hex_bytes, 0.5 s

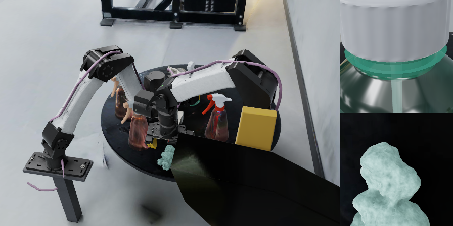R 2 774 762, 4 99 16, 98 -1 -18, 94. L 83 764 1089, 82 8 57, 57 0 -82, 94. Camera 838, 0 64 77, 100 0 0

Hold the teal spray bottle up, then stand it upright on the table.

7C67CC9A48008018050007FC80B7F97F380C7FD26C
